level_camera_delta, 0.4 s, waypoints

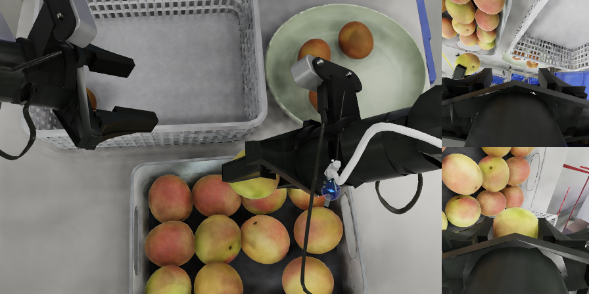R 26 586 277, -70 70 15, -71 -68 -18, 51. L -105 552 359, 76 61 21, -36 13 92, 71. Camera 726, -2 88 47, 100 2 0

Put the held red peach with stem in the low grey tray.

R506522446528474462496 L408556566504506554499
